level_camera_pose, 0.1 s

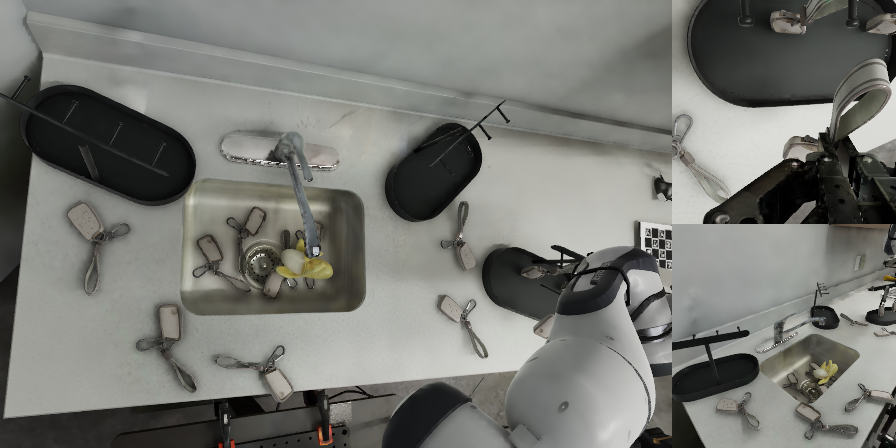R 796 680 -35, 28 96 0, 92 -27 -29, 9. Camera 1018, 35 92 17, 93 -36 0
R699670241528596500592473471009

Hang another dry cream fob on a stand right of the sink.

R714675236537593504591465478000
